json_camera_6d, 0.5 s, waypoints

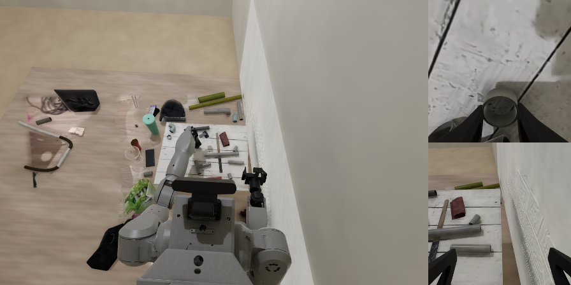R 228 156 1309, 5 -66 75, 100 7 0, 89. L -126 22 1583, 10 41 91, 45 80 -41, 32. Camera 1440, 1 -46 -89
{"right": {"position": [0.228, 0.156, 1.309], "rotation": [0.053, -0.744, -0.666, 0.997, 0.075, -0.004], "gripper": 0.089}, "left": {"position": [-0.126, 0.022, 1.583], "rotation": [0.889, -0.446, 0.102, 0.446, 0.797, -0.408], "gripper": 0.032}}

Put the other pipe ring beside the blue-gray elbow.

{"right": {"position": [0.228, 0.156, 1.309], "rotation": [0.053, -0.744, -0.666, 0.997, 0.075, -0.004], "gripper": 0.089}, "left": {"position": [-0.150, -0.018, 1.530], "rotation": [0.888, -0.446, 0.107, 0.449, 0.795, -0.409], "gripper": 0.000}}
